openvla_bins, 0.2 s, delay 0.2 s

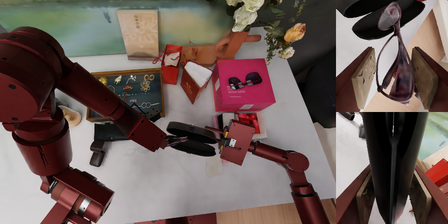R 147 76 554, -90 -28 32, 20 -94 -27, 24. L -24 72 382, 50 51 70, 62 34 -70, 31. Camera 683, 0 -33 -95

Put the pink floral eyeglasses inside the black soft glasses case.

128 128 128 128 128 128 48 131 128 131 128 128 128 88
